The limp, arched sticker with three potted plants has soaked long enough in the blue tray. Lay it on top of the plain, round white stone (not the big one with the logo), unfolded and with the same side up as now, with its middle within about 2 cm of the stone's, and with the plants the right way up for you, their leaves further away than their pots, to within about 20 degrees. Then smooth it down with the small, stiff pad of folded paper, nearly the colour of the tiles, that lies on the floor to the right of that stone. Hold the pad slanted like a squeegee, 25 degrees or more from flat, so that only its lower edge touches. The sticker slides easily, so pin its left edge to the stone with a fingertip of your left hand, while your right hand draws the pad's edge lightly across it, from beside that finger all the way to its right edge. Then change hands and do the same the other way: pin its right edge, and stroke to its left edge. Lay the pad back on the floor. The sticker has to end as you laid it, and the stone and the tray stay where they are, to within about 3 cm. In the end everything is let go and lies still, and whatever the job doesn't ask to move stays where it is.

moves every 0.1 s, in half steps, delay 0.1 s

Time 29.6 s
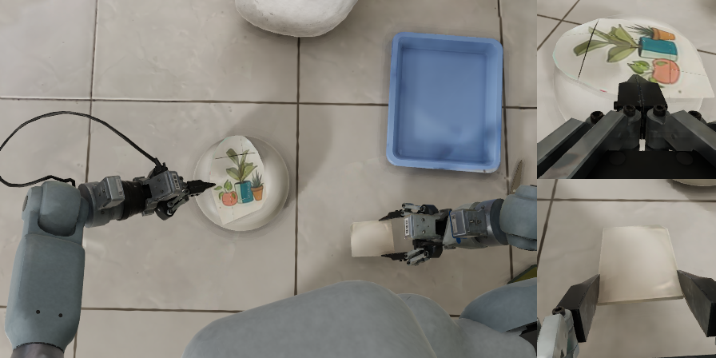C578 R548837291438578496490497599063e640709264 L474837315580554525530500405000e420758215

R421438533508478477490
R417450534506484483490
R414460535505486489490
R421470535503488490490
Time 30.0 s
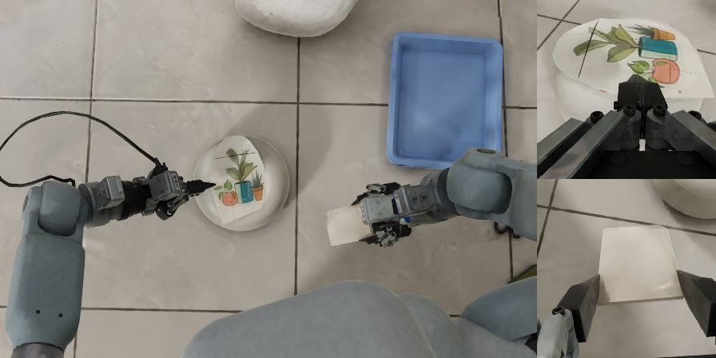C578 R535829297453588492477497597063e637712269 L474837315580554525530500405000e420758215

R446478523503494497490
R448486524503492495490
R442496524503490488490
R419490535504490491490
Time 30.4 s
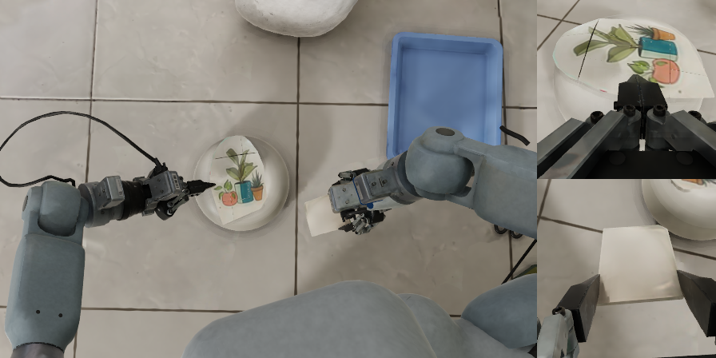C578 R524827302460591491471497596063e630722274 L474837315580554525530500405000e420758215

R453494523502494494490
R453494523502494494490
R447498528501490488490e436548539
R423492534503488488490e418554551
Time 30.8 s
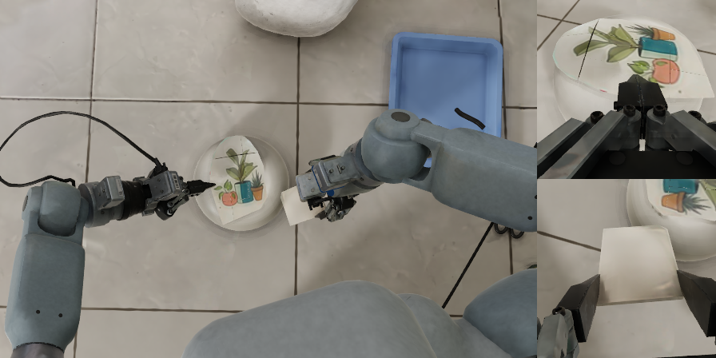C578 R514826306468594490465498594063e620731281 L474837315580554525530500405000e420758215

R452494525502494494490
R455496523502494494490
R447500528501492488490
R430494531503490488490
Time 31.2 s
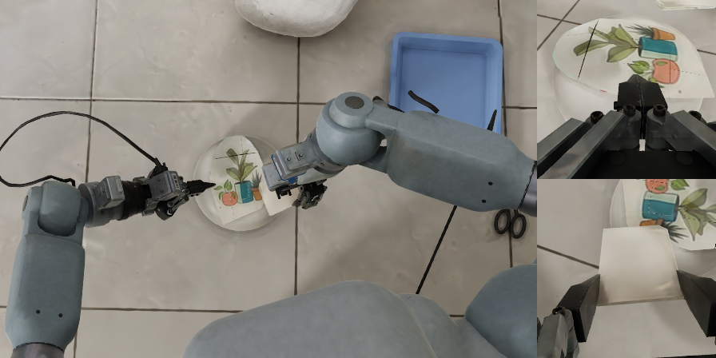C578 R503826311475596489461500592063e607738289 L474837315580554525530500405000e420758215

R442500530504492493490e428526531
R451506522
R463506521
R476504514
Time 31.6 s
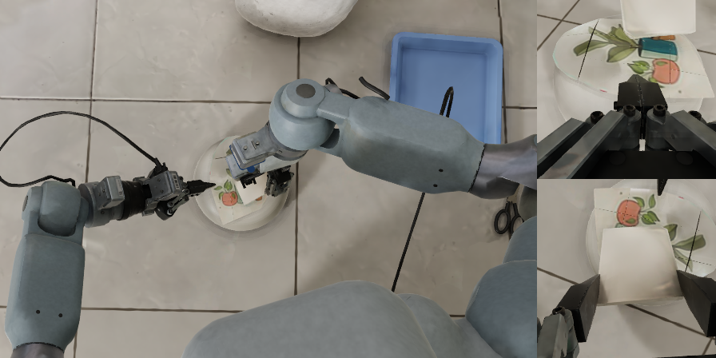C578 R494827316478597490458500591063e595742294 L474837315580554525530500405000e420758215

R481504509
R481504508
R481504508
R483502508
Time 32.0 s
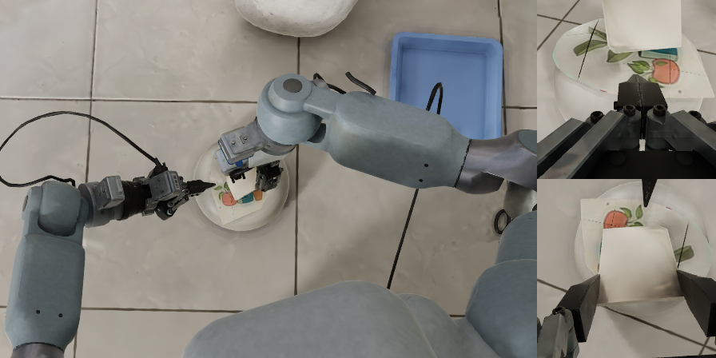C578 R490828318479597490458500591063e590743296 L474837315580554525530500405000e420758215

R485502509e478512498
R484502506e478512496
R482502504
R489502503
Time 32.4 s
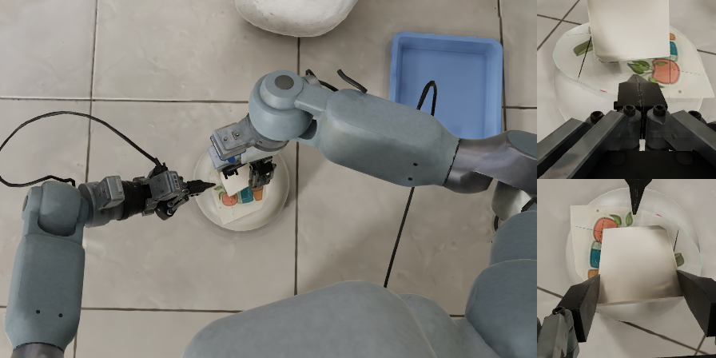C578 R488828319479597490458500591063e587745296 L474837315580554525530500405000e420758215

R495500503
R497498503
R496498501
R496498501
hold
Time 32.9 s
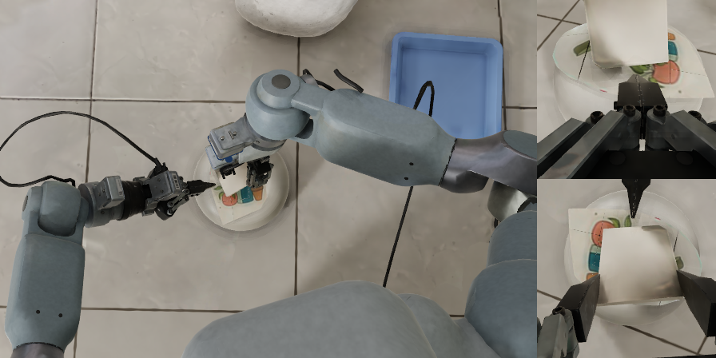C578 R487829319479597490458500591063e586745296 L474837315580554525530500405000e420758216

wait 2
L498506501
L494512500
L494510498
L496510499
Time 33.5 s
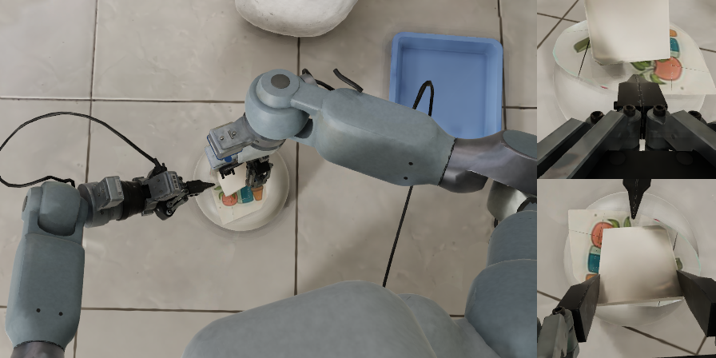C578 R486829319479597490458500591063e586745296 L473839315580554525530500405000e420758216

L500512500
L500512500
L500508500
L498506501
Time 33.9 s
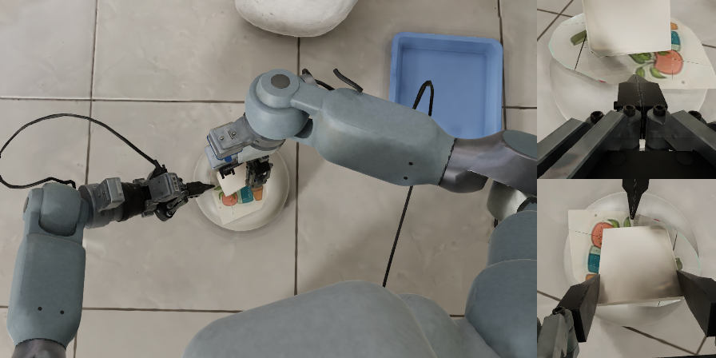C578 R486829319479597490458500591063e586745296 L473841315580554525530500405000e421759217

L499506502
L500508500
L500508500
L498508499
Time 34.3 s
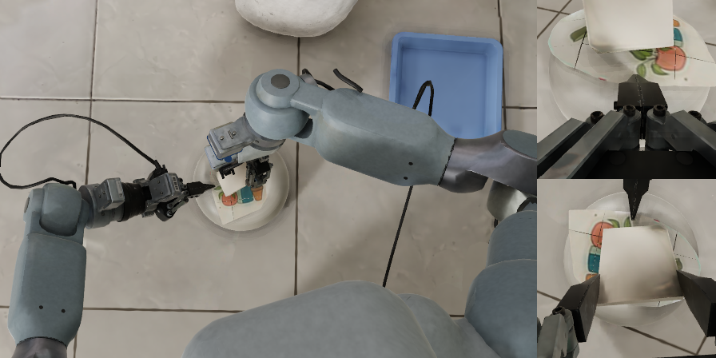C578 R486829319479597490458500591063e586745296 L473842315580554525530500405000e421759218

L500500500
L500500500
hold
hold
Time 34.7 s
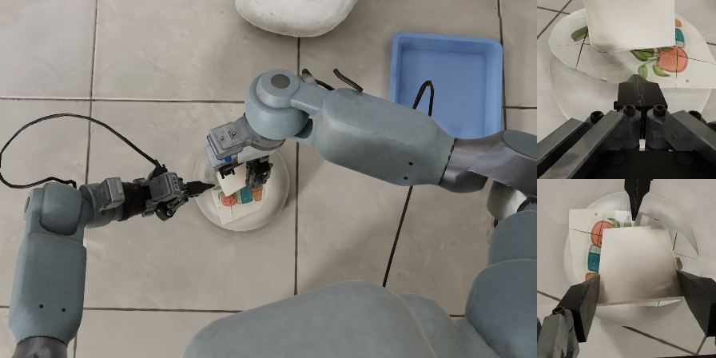C578 R486829319479597490458500591063e586745296 L473842315580554525530500405000e421759218

hold
L499504498
L499504498
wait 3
R496502499
R490504497
R490504497
R496510499
R500514500
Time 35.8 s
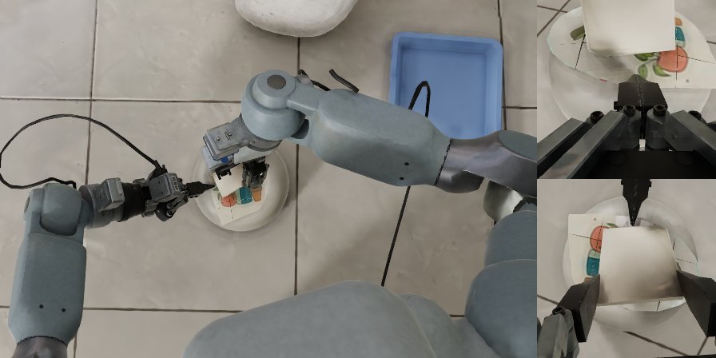C578 R485829319478597490458500591063e585746296 L473842315580554525530500405000e421759218

R501514498
R502512494
R503510495
R502510494e493512488
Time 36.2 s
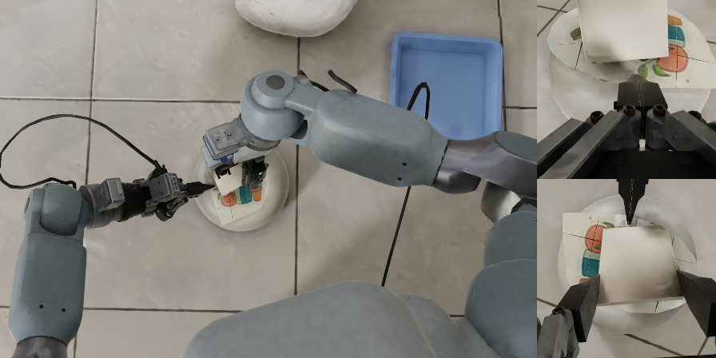C578 R485831320478597490458500591063e584746296 L473842315580554525530500405000e421759218

R501510496e491514485
R500508494
R503508497
R501508496
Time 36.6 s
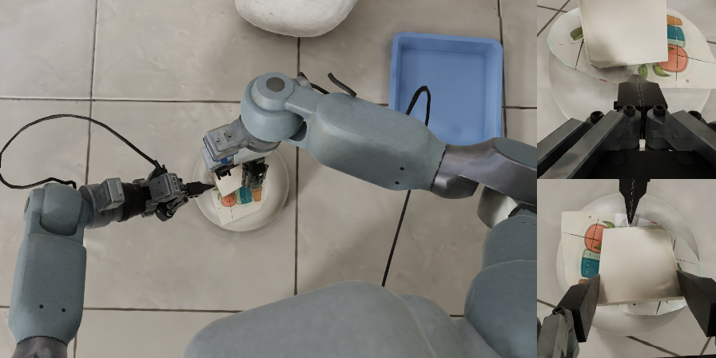C578 R485832320478597490457500591063e583748294 L473842315580554525530500405000e421759218

R501508496
R501508498
R501508498
R501508498
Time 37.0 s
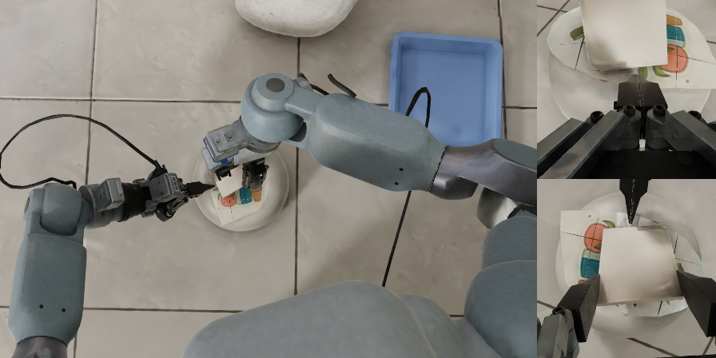C578 R485833319478597490457500590063e583749293 L473842315580554525530500405000e421759218

R503510497e493512486
R503510497e493512486
R503510495
R500500500
